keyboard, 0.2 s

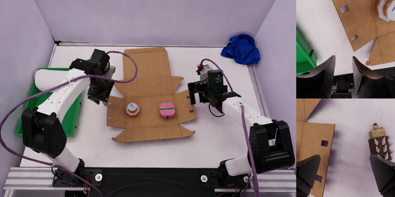R 243 852 542, -16 68 71, 96 -5 27, 92. L -200 795 468, 6 97 24, 96 0 -28, 31. Camera 943, 0 85 52, 100 0 0

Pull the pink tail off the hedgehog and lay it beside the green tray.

R> d21 f2 w11 k5 q3 l2
